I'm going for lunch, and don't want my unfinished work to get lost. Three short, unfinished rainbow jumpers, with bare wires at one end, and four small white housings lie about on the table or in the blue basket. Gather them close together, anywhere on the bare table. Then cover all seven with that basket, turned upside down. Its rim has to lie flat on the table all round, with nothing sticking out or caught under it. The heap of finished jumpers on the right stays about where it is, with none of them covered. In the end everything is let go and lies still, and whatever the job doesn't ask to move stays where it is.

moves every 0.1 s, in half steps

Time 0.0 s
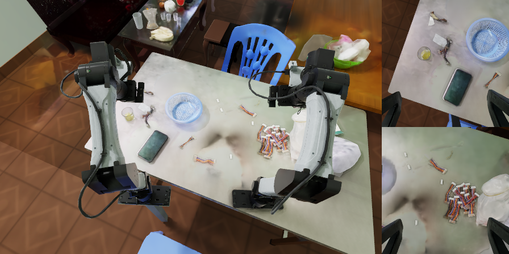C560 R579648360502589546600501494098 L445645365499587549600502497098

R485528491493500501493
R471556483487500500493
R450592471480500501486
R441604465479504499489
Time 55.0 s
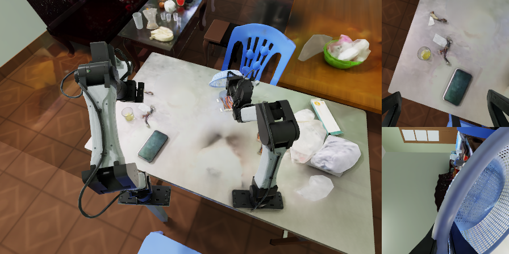C560 R544678428482506598502600494011 L445645365499587549600502497098

R501500494499498508490
R503500495
R503502495
R503500495
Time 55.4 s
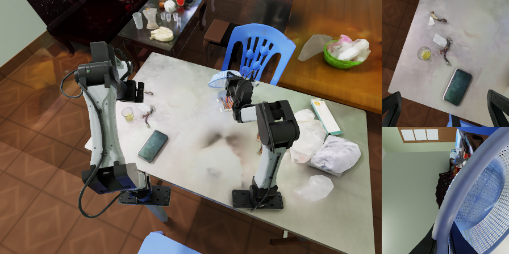C560 R543678428482507598499600493011 L445645365499587549600502497098

R505498496
R503496497
R504494499
R503494500
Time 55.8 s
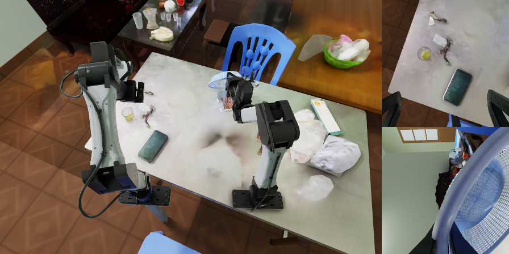C560 R544679428482507598499600493011 L445645365499587549600502497098

R503494500
R502494499
R502494499
R500502500502498499490
R500510503502494499490
R500520503
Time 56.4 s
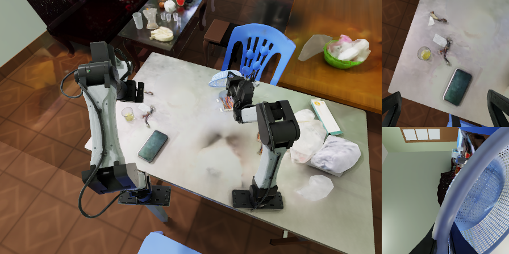C560 R544677428481504598498600496011 L445645365499587549600502497098

R498534504
R495540504493498498514
R495542504492498496505
R497532503493498498500
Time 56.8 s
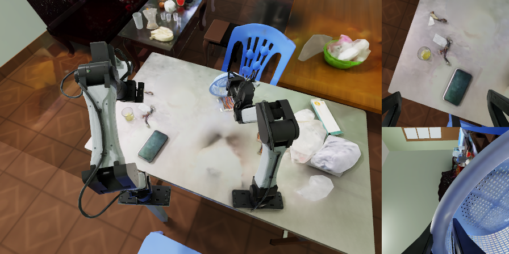C560 R544678428480503598498600496017 L445645365499587549600502497098

R497530503493498498500
R497528503495500497500
R498528501495500497500
R498524501
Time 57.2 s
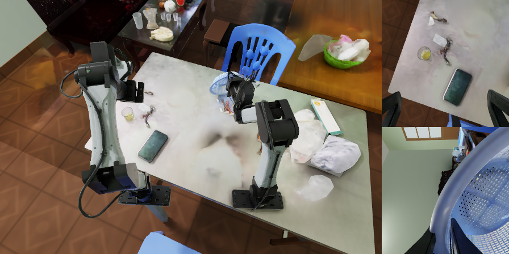C560 R544679428479503598498600496015 L445645365499587549600502497098

R499524496493500498518
R500522490490500498518
R502514480487500497523
R504506473487502497514
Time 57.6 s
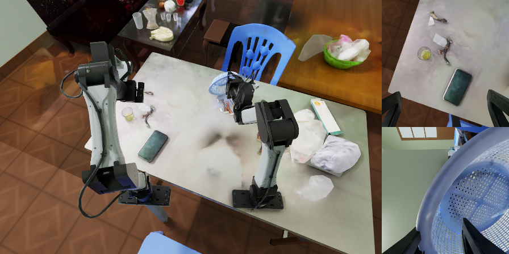C560 R544683427479509597500600491044 L445645365499587549600502497098

R504500466486502499521
R504494466487502497515
R502490465489502499520
R502486465490502498514
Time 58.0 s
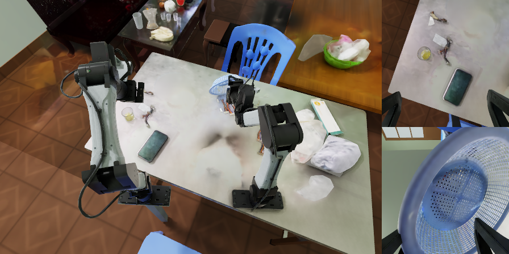C560 R545688421480521596502598479071 L445645365499587549600502497098

R504488466487502497514
R503484469485502497508
R503488469482502497508
R503492469481504495505
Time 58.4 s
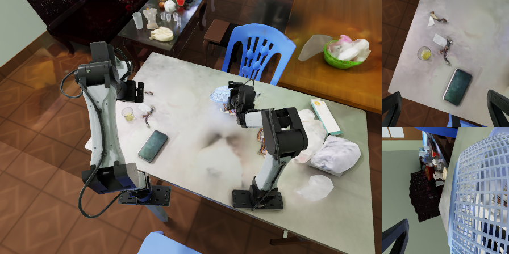C560 R546695415481538590504592462085 L445645365499587549600502497098

R503498469482504494508
R505500471483504495506
R506506472479504494500
R506510472475502495500
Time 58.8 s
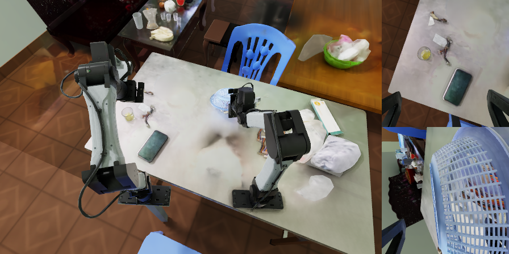C560 R547705408483557580507582443092 L445645365499587549600502497098

R502498483482502494500
R500476500492502496500
R498454517506502498500
R498446523512502498500
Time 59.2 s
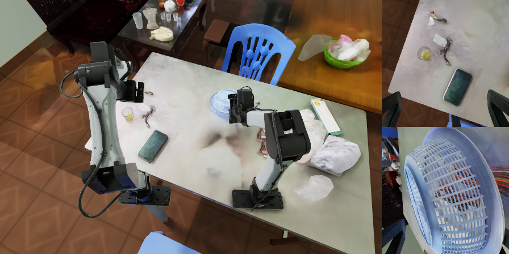C560 R548710404484568572508573433092 L445645365499587549600502497098

R498448523514502499500
R498448523514502499500
R498448523514502499500
R498448523514502499500
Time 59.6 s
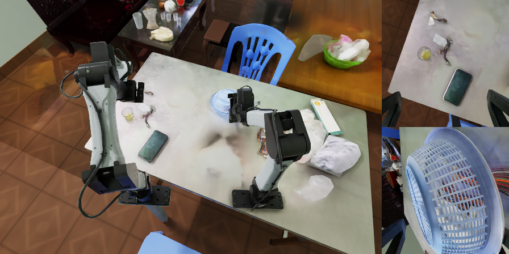C560 R548709405485567573508574434092 L445645365499587549600502497098

R497452518512502498500
R496466511507500499500
R495484504
hold
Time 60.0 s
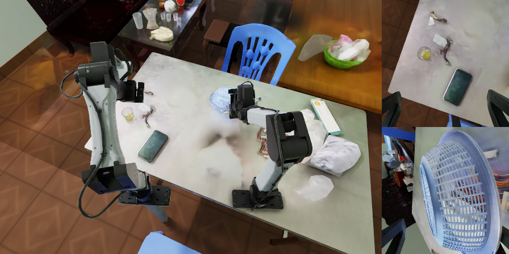C560 R548703407485563576508577437092 L445645365499587549600502497098

R497502497
hold
hold
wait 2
L524516511498498488500
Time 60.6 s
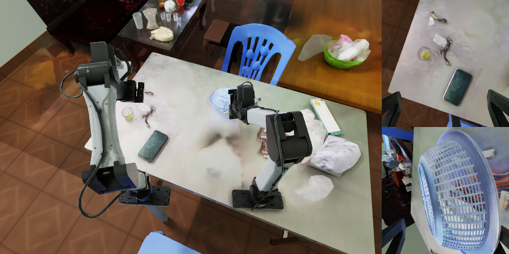C560 R548704407485564575508577436092 L445645365499587549600502497098

L548532521497496477500
L586560536493494457500
L615578543489490442500
R500496500506500501500 L632590545486488432500
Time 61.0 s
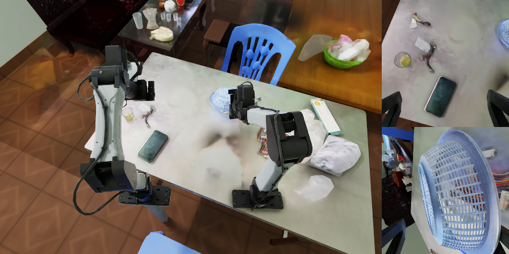C560 R548704407485564576508577437092 L456653373514585550599485498098

R500494500510500502500 L639592545482486427500
R500492497511500501500 L640592539481484425500
R500506487507500502500 L641592538477484424500
R503516482504500502500 L639592532474486423500
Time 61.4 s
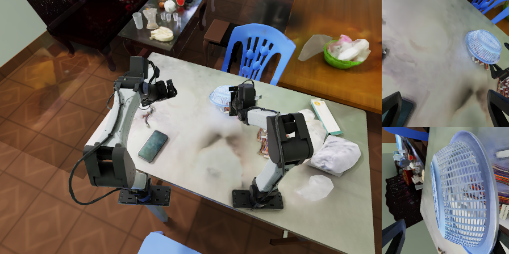C560 R547699409484556581507583444092 L476666384540576552588452502098

R503520482504500502500 L639594529472488425500
R503518482504500502500 L638596525470488424500
R503516482504500502500 L637596523465490425500
R503514482506500501500 L633600521462490425500
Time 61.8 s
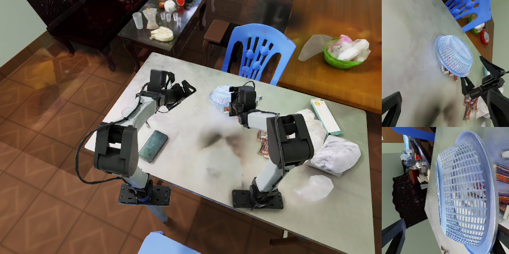C560 R547697409484551585506586450092 L497679395564555553564423504098

R502514483506500501500 L629604519461492426500
R503516482504500502500 L613600512459494440500
R503518482504500502500 L596598507458496454500
R503516482506500501500 L581582511467496472500
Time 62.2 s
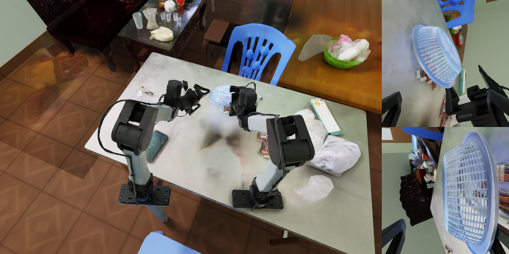C560 R547695408483544588505590456092 L515693401577539551538408513098

R503516482506500501500 L575574516476498486500
R503520482 L564550525484498493500
R502524483 L557520536495496497500
R503524485 L546500538
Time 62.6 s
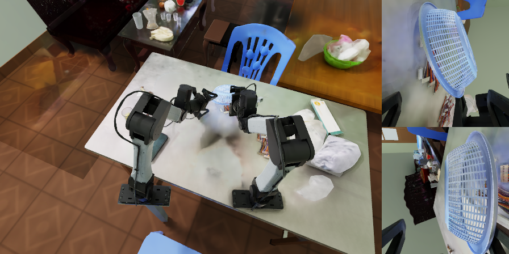C560 R548695408483541589505591459092 L525702403579540546534409521098

R503524485 L543496534
R501518489 L541500531
R501512494 L541506529
R500506497 L541506526
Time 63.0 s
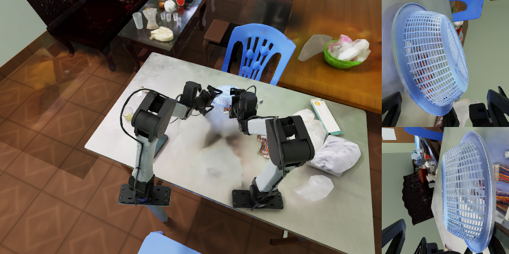C560 R548697406483543589505590458092 L531701407579539547534408520098

R500504497 L541506526
R502504499 L528504519
L516504513
L509506508
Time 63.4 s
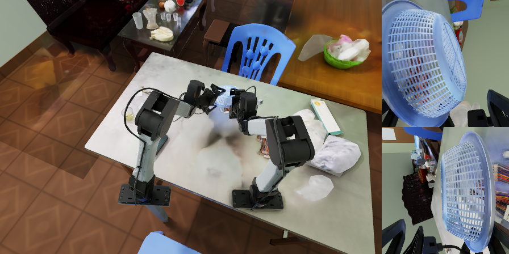C560 R548697406483543589505590458092 L534701409579539547534408520098

L509506508
L508506507
L508506507
L507504505
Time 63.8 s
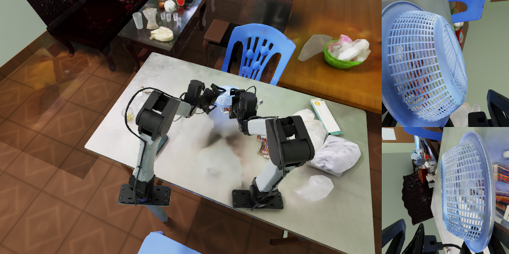C560 R548697406483543589505590458092 L534702410578540548534408521098

L505502503
hold
hold
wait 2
L502494499
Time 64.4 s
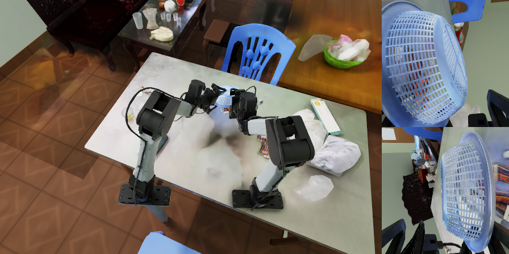C560 R548697406483543589505590458092 L535702410578540548534408521098

L502486499
R500508500 L503480500
R500512500 L503470503
R500520500 L504462505
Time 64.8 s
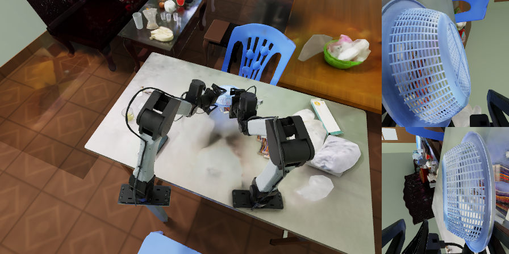C560 R548696406483541590505591459092 L535703410578542547535409524098

R500530500 L507456505505500496500
R500536497 L508450507506500495500
R500538497494500499500 L511444507507500497500
R500534497 L511442507507500497500
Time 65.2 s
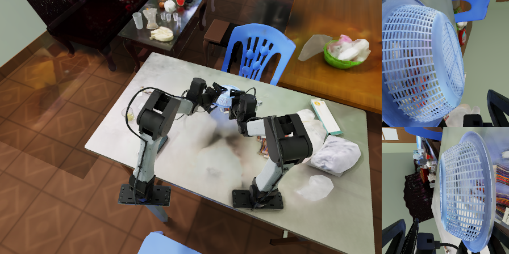C560 R548699406483541590505591459092 L536702411577543546536410525098

R499536498 L511436507509500495500
R501534486 L508434507509500495500
R504532476 L508432507509500495500
R507528458 L505434506511500494500
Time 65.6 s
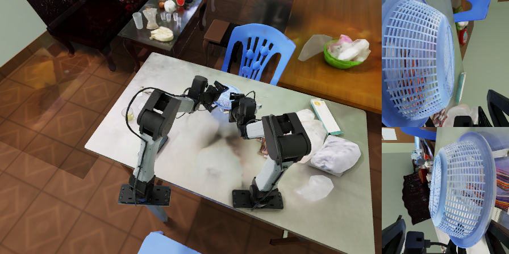C560 R548703404483542589505591458092 L538700412577544546536410526098

R508518447 L504436505512500493500
R523504446498498501500 L501442502511500494500
R535488451501496502500 L501444502511500494500
R552484466501490502500 L501444502511500494500
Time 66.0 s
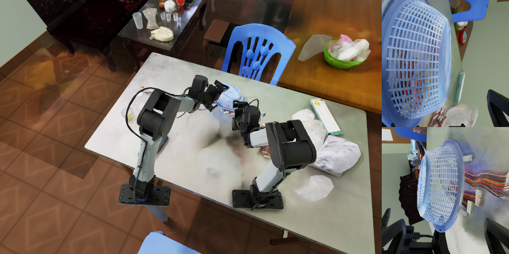C560 R553705395484544588505590456092 L538699412577544546536410525098

R560490472498484501500 L501444502511500494500
R552498478497480500506 L501452502509500495500
R537502483497478500506 L500472500505500496500
R514508491498480501500 L500492500
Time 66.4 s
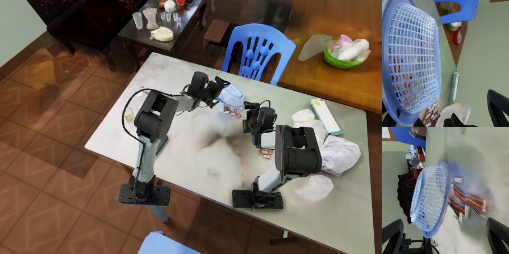C560 R564705392480546587507589455097 L538692412578540548534408521098

R497510500500484500500
R490510503498488501500
R494512502498494501500
R497506503
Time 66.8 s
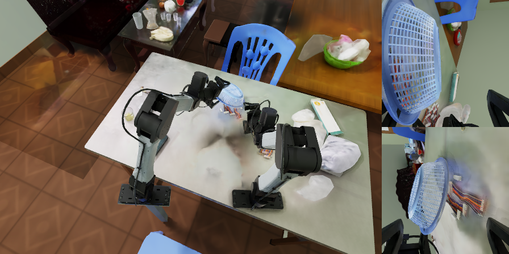C560 R563706391476545586510589456097 L538692412578540548533408522098

R498506504
R498508501
R498508501 L498504501
R500504503 L500504500
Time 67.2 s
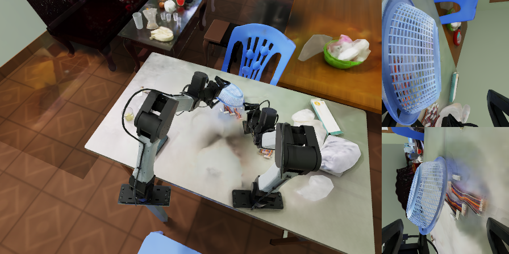C560 R563707391476546585509589455097 L538692412578540548533408521098

L498504501
R501498504 L498504501
R503496503 L498504501
R503496503
R503496503 L498504501
R501496504 L498504501
R501496504
R501496504
R498502507500490500500
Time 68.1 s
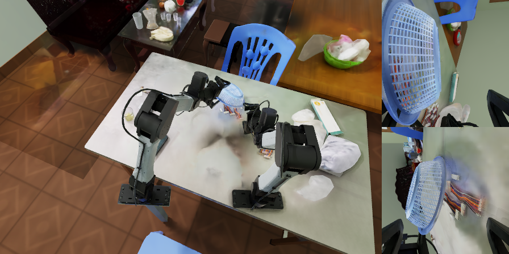C560 R563707392475546585509589455097 L538692412578540548533408521098

R496506508500480500500
R491512508500472500500
R484516505500466500500
R479514506498470501500
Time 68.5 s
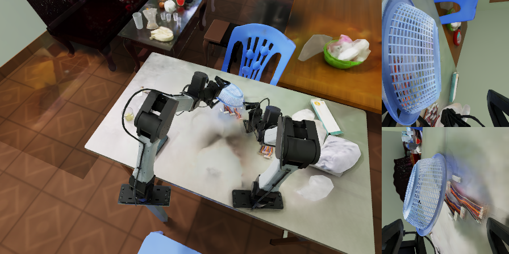C560 R563709394466546582514589456097 L538692412578540548533408521098

R478510508500476500500
R479502512500484500500
R483504514500492500500
R484502515
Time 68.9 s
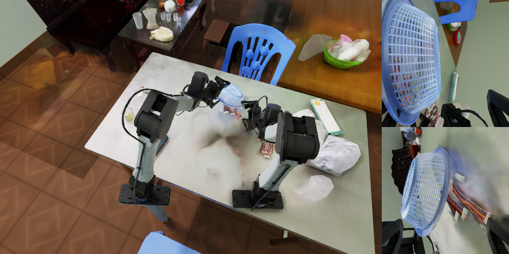C560 R562709396461545580517589458097 L538692412578540548533408521098

R484504515
R484502513
R484502513
R486504514
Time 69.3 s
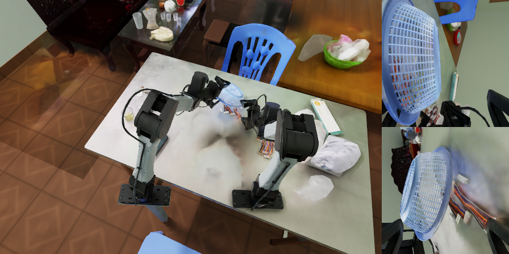C560 R561710398460545580517589458097 L538692412578540548533408521098

R486502514
R487502516
R487502516
R487504516
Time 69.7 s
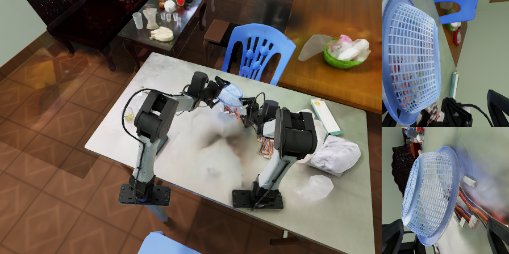C560 R560709401459544580518590459097 L538692412578540548533408521098

R488506507
R491508502
R493506501
R493506501
